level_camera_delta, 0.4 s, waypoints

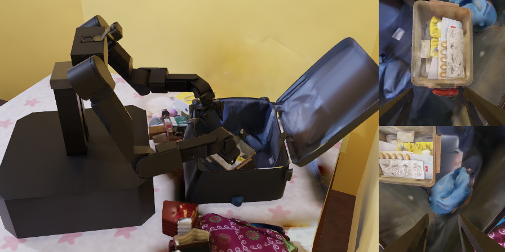R 168 1096 1354, 23 92 33, 61 13 -78, 40. L 123 1090 1630, 39 86 -34, -82 15 -56, 68. Camera 1318, 0 56 83, 100 0 0

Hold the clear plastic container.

R516585557500506508501 L526568455502505515502
